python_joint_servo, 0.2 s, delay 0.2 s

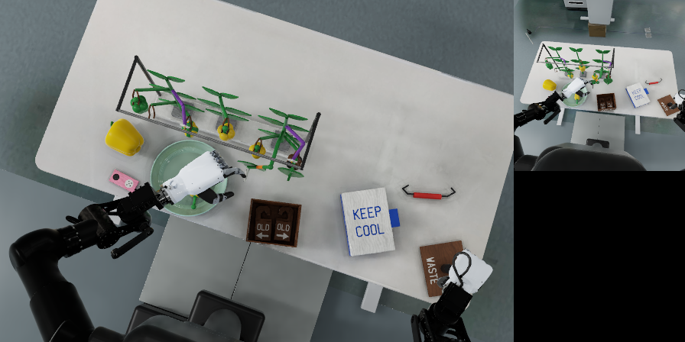R joints 66 -59 -21 79 -71 -7 -31, 402 -480 57, 7 16 -98, 90 -43 0, 72, tips -27 103 191, -28 191 205, -38 125 157, -59 130 148, -79 136 140. L joints -32 34 -19 -82 96 32 -10, 407 91 143, 9 -81 -58, 84 -25 49, 49, tips 9 107 197, 10 189 202, 23 127 151, 45 133 146, 66 138 140. Camera 279 -9 1560, 12 5 -99, 35 -94 0
right.servo_j([1.151, -1.032, -0.363, 1.384, -1.247, -0.120, -0.534])
right.gripper.move(0.072)
right.move_thumb(-0.027, 0.103, 0.191)
right.move_index(-0.028, 0.191, 0.205)
right.move_middle(-0.038, 0.125, 0.157)
right.move_ring(-0.059, 0.130, 0.148)
right.move_little(-0.079, 0.136, 0.140)
left.servo_j([-0.565, 0.591, -0.329, -1.430, 1.675, 0.553, -0.180])
left.gripper.move(0.049)
left.move_thumb(0.009, 0.107, 0.197)
left.move_index(0.010, 0.189, 0.202)
left.move_middle(0.023, 0.127, 0.151)
left.move_ring(0.045, 0.133, 0.146)
left.move_little(0.066, 0.138, 0.140)

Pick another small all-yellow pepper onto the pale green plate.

right.gripper.move(0.075)
right.move_index(-0.029, 0.190, 0.205)
left.servo_j([-0.236, 0.542, -0.628, -1.455, 1.393, 0.655, -0.156])
left.gripper.move(0.055)
left.move_thumb(0.009, 0.108, 0.197)
